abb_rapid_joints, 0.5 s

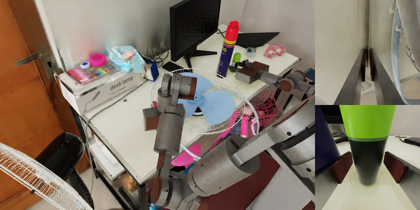R joints 89 -100 -85 -85 -12 6 2, 550 -273 34, 98 -7 -21, -7 -100 -1, 55. L joints -111 -75 136 -107 -24 105 -22, 463 309 13, 8 -4 -100, -48 -88 -1, 6. Camera 4 729 816, 53 -46 -71, -65 -76 0
T_ROB_R: MoveAbsJ [89.3,-100.1,-85.4,-85.3,-11.5,5.8,1.9], vmax, fine, tool0;
T_ROB_R: g_MoveTo 55.5;
T_ROB_L: MoveAbsJ [-110.6,-74.8,135.9,-107.3,-24.3,105.1,-22.2], vmax, fine, tool0;
T_ROB_L: g_MoveTo 6.0;

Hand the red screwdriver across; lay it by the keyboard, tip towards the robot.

T_ROB_R: MoveAbsJ [86.6,-99.7,-86.1,-89.3,-11.1,6.8,2.1], vmax, fine, tool0;
T_ROB_R: g_MoveTo 55.6;
T_ROB_L: MoveAbsJ [-110.8,-74.4,135.8,-106.9,-25.2,104.5,-21.1], vmax, fine, tool0;
T_ROB_L: g_MoveTo 0.0;
